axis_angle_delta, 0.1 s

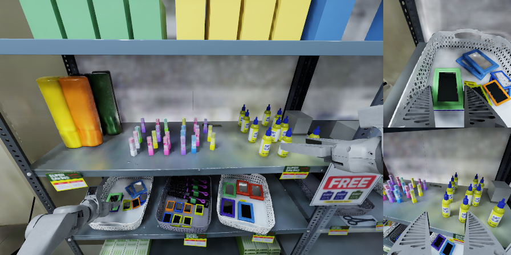R 436 -289 504, 87 27 -42, 29 -96 0, 87. L 596 440 31, 71 6 -70, 9 -100 1, 73. Base. Camera 53 23 749, 89 0 -45, 0 -100 0

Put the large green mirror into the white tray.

right position: 0.0 0.0 0.0; rotation: 0.30 0.95 -0.10 0.1; gripper: 4.2
left position: 0.0 0.0 0.0; rotation: 0.74 0.67 0.07 0.1; gripper: 8.4
base: 0.0 0.0 0.0
